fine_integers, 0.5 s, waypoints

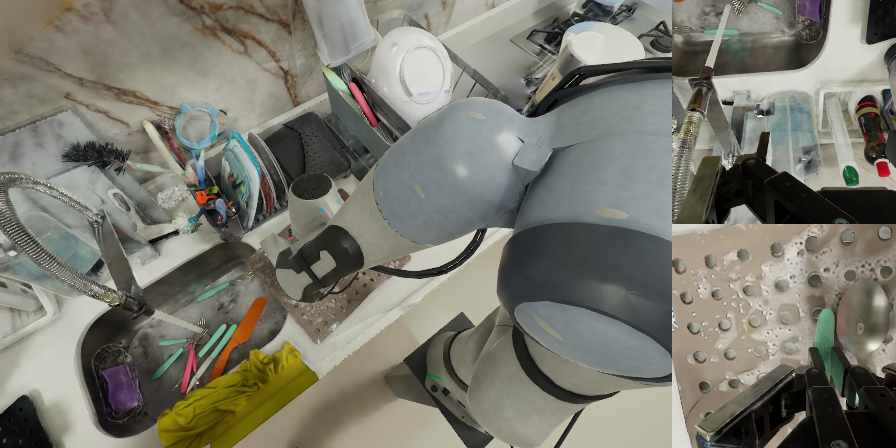R 366 -148 227, -8 11 -99, 100 0 -8, 13. L 346 352 594, 48 2 -88, 2 100 3, 88. Camera 131 -47 1014, 36 -26 -90, -58 -81 0
36564,-14809,22730,-21295,-21270,-323,1335,34567,35204,59438,357,26386,318,8753

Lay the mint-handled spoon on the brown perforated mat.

36225,-14857,22758,-21259,-21274,-285,34,34567,35206,59443,358,26385,319,8773
